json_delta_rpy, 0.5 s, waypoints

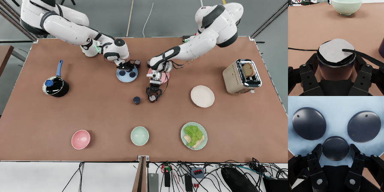R 219 -139 11, -5 2 -100, -14 -99 -2, 67. L 529 84 23, 91 -18 -37, -19 -98 1, 67. Camera 822 24 940, -33 -1 -94, 0 100 -1

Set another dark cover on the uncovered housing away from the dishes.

{"right": {"position": {"x": 0.1, "y": 0.4, "z": 0.0}}, "left": {"position": {"x": -0.3, "y": -1.8, "z": -0.8}, "rotation": {"roll": 0.1, "pitch": -0.1, "yaw": -0.1}}}
